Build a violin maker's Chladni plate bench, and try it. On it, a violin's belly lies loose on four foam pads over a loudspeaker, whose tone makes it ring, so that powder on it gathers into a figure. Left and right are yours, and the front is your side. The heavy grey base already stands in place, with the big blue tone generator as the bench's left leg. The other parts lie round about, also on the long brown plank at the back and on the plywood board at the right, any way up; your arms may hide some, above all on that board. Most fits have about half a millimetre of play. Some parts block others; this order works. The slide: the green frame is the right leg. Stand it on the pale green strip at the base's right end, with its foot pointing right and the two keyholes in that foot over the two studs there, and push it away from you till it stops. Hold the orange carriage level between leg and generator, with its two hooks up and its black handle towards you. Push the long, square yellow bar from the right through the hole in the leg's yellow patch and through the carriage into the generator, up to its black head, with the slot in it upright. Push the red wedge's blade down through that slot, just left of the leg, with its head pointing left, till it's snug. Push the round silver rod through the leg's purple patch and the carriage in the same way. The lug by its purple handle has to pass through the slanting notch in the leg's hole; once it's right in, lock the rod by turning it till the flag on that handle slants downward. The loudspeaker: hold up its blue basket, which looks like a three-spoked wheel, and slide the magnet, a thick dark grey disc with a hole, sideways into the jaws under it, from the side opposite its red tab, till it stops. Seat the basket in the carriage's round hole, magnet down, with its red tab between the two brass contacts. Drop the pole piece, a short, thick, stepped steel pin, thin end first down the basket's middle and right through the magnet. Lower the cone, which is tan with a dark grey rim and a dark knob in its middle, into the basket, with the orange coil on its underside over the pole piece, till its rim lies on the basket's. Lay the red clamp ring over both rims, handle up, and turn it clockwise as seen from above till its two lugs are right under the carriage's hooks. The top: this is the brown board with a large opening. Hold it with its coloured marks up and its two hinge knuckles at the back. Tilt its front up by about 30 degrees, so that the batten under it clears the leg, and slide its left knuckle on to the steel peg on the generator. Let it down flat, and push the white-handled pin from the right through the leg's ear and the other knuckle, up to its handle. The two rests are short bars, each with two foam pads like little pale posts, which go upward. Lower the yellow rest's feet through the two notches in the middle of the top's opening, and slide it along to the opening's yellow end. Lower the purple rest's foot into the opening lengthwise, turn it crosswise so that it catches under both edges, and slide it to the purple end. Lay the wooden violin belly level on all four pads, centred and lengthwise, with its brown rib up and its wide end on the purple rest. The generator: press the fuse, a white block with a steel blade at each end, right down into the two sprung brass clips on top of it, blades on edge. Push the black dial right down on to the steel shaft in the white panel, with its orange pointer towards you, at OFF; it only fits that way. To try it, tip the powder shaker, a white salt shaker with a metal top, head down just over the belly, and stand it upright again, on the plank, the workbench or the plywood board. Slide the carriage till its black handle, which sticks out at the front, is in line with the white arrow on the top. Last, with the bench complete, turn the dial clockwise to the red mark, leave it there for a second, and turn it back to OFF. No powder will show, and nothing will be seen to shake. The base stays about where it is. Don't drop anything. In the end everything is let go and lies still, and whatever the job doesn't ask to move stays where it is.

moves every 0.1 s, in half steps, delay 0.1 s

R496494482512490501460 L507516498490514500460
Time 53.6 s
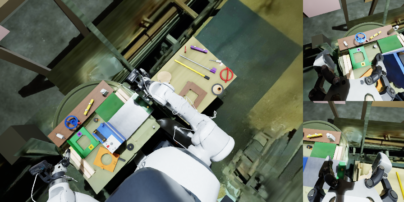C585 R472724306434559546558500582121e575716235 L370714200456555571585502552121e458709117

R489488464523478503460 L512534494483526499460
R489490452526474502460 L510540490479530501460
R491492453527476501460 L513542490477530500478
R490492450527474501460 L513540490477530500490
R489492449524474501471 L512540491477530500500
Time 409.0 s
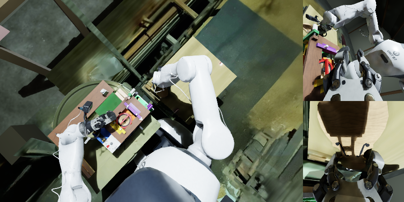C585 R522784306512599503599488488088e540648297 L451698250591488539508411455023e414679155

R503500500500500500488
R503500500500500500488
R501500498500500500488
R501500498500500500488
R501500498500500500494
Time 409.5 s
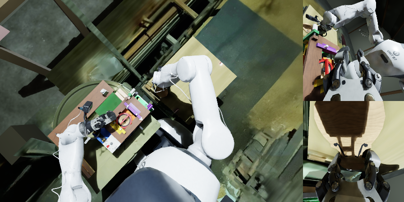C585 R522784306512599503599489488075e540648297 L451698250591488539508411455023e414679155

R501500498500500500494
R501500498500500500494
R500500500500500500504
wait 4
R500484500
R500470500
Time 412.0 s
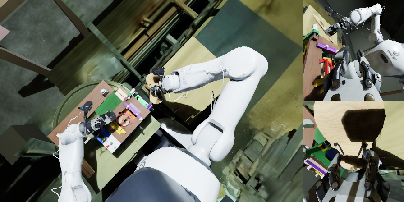C585 R504741289461592500591539514075e576620290 L451698250591488539508411455023e414679155

R456426462501482536500e556490472
R459430461502482534500e551498476
R456434462501484536500
R457436460501484536500
R460444460502484534500
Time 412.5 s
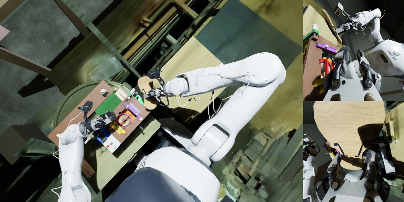C585 R492722278432572491568567529075e588618284 L451698250591488539508411455023e414679155

R459448459500482533500
R459454461499482534500
R459456461501482536500
R461462463500484533500e527562508
R458464463499484534500e530580507
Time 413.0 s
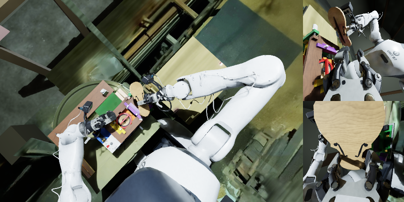C585 R482711268416551480541583538075e592625284 L451698250591488539508411455023e414679155

R456464462499484537500
R459470464499484534500
R476484479498492519500
R477486487498496519500
R474482478500490523500
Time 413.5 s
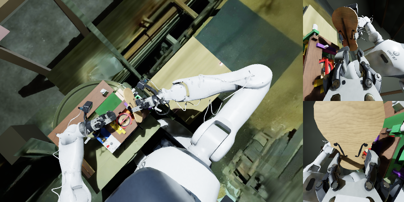C585 R474705259410529468514589542075e600648283 L451698250591488539508411455023e414679155

R468472486497494528500
R479482494501496516500
R485490493500496510500
R487492490500494510500
R487492490499496512500
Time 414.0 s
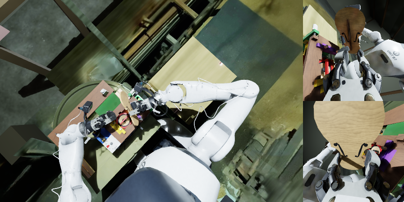C585 R469701255409514461496591542075e603673274 L451698250591488539508411455023e414679155

R488492493500496510500
R490494493501496508500
R489492494501498508500
R490494493500496507500
R492496494500496507500
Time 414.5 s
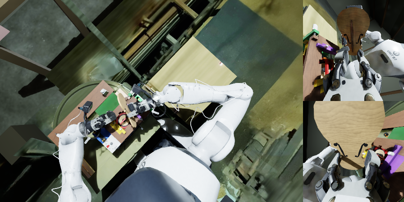C585 R466699252409507458488590542075e601679272 L451698250591488539508411455023e414679155

R494498501
hold
hold
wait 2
L522496511
L539494522502498501500
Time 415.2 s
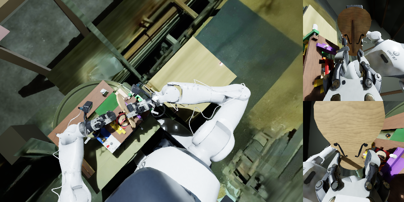C585 R466699252410506458486590542075e600682272 L452698251591489539508411455023e414679156

L545492520
L526494509
L520496507
L520496510
L523496510e510514503
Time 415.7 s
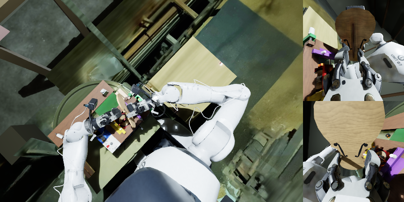C585 R466699252410506458486590542075e600682272 L459698255591489540509411455023e414679157

L514496505e510514500
L512494504
L512498504
L515498507
L515498507
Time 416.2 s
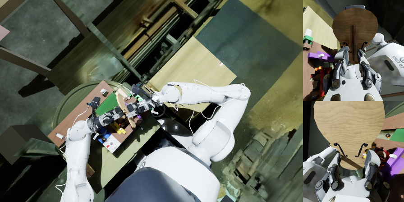C585 R466699252410506458486590542075e600682272 L463697256591489540509411455023e416681157

L516498505
L510498503
L506500499500500500494
L501502498500500500494e507510498
L501502498500500500489e507510498
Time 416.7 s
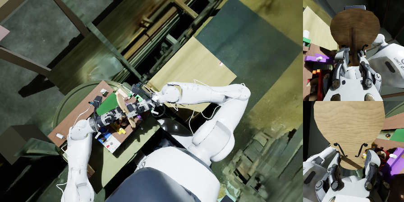C585 R466699252410506458486590542075e600682272 L465697257591489540509411455020e416681158

L500498500501500498490
L500498500500500500492
L500500500500500500494
L499500502500500500495
hold
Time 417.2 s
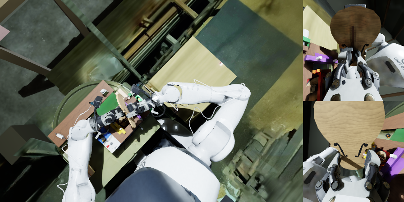C585 R466699252410506458486590542075e600682272 L465697257591489539509411455005e417682158

hold
hold
L500498500500500500504
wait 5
R501500498500500500514
R501500498500500500512
R500500500500500500508
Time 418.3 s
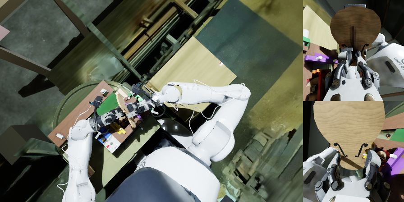C585 R466699252410505458486590542085e600680272 L465697257591489539509411455005e417682158

hold
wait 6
R528500513
R555498524
R539504517
R539506517504500495494
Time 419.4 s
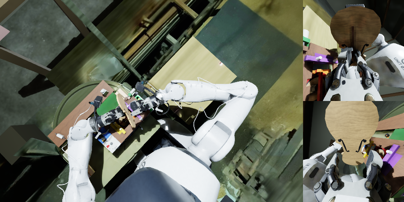C585 R471698255409505458485590542086e603672274 L465697257591489539509411455005e417682158

R554498528504500501494
R539508517505498496488e510440510
R521520521517498501488e508492493 L497502498499504514500
R510516540530500507488 L496504495499508532500
R504514554534500511488 L496498495499512537500
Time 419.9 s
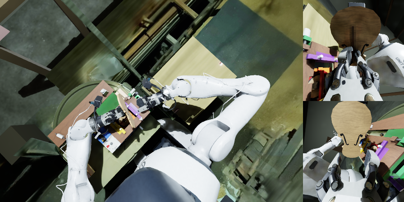C585 R480699261410508457483584551071e606660276 L465698257592496538515412455005e416680158

R502512554536500512488 L498498493499512537500
R503514552537500511488e502524491 L499500492498512539500
R503512552537500511490e504534485 L496500492497512538500
R502510554534502511494 L496498492498512536500
R502510554534502511500 L496500492499512537500
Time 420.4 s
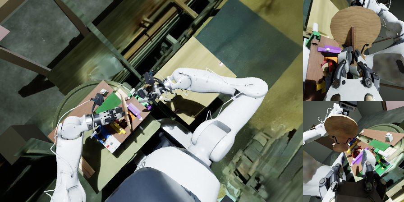C585 R481703275409513460475558577051e606665274 L463698255591531527541421454005e410669160

R503510552536500512500 L497502490498512539500
R503510552536500512500 L499502492498512539500
R500510553534502511500 L496502492497512538500
R501510551533502513500 L498502493498514536500
R501508551535500514500 L500502493499514537500e496440522
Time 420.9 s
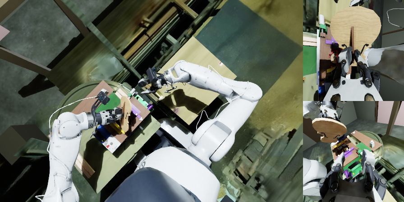C585 R482707288408517464469527591050e605674272 L462699253577561518561438451005e408658164

R502508554536500512500 L499502492498512539500e496434522
R500506556536502512500e484526498 L496506492497512540500
R500506556535502514500e483518502 L498506493497514538500
R504512551534500511500 L498508493497514538500
R502510550534500511500 L496508492498512539500e511438526
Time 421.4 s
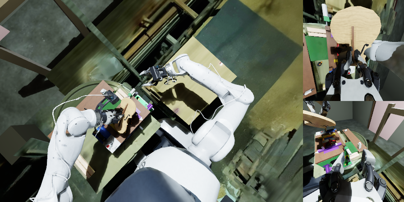C585 R483711300407518469467492594050e601681270 L460701251553584509573459445005e409645170

R500500533520500507500e492498511 L497510490497512538500e515434527
R498494516505502504500e503470522 L493514492498512539500
L495518494498514539500
R501504498 L497520490497514538500
Re505468519 L497528490497512538500e533446535
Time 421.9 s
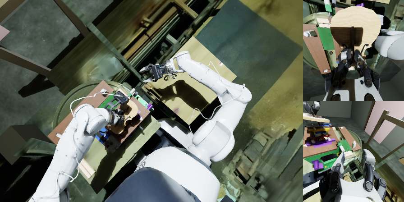C585 R483711305406518471468483593050e600681272 L459705250523597503577484438005e413634177

Re506458525 L496536492497512538500e539444537
R502504497 L492524494496508525500
L497520498499504512500
Re501474516 L496522499500502507500
Re501468518 L500524497498502506500e516482512
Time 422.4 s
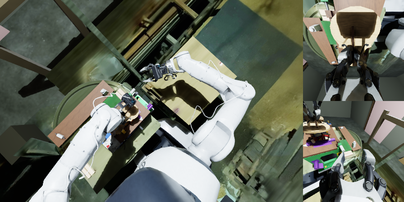C585 R483711305406517472469483593050e601676275 L458711249504600501575497434005e419627182

L501522498499502504500e518478513
L496516499500502507500
L496514499
Re498480513 L498514499499502504500
Re498476513 L500516500
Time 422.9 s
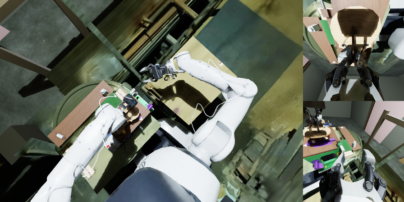C585 R483711305406517471469483593050e601672277 L458715248501600501574500433005e421624184

L501514498500502503500e511490508
L501508498e511488506
hold
hold
hold
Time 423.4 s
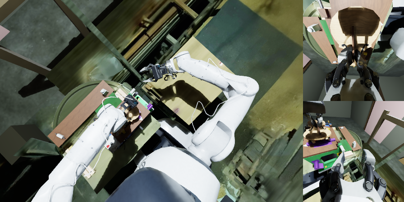C585 R483711305406518471468483593050e601670278 L458717248500600501574501432005e422623185

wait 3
L500508500
L500514500
L500516500
L500516500
L499516502
L500512500
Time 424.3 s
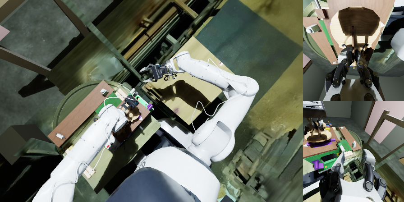C585 R483711305406518471468483593050e601670278 L458720248500600501573501432005e422625186

L498510499
L500512500
L500508500
L500504500
hold
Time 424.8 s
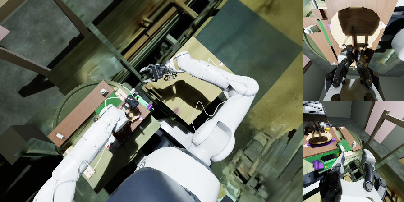C585 R483711305406518471468483593050e601670278 L458722248500600501574501432005e423626187

hold
L499502502498500499516
L499502502497500500516
L500500500499498502511
hold
hold
